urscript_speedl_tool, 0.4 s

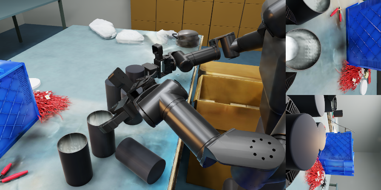R -65 535 1003, -80 5 -60, -60 0 80, 86. L -139 525 666, -74 64 21, 27 0 96, 94. Camera 663, 0 53 85, 100 1 0

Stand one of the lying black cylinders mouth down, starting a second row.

speedl(in_tool([-0.033, -0.002, 0.011, 0.00, 0.00, 0.00]), a=5) # right
rq_move(53) # right
speedl(in_tool([-0.012, 0.000, 0.053, 0.00, 0.00, 0.00]), a=5) # left
rq_move(0) # left
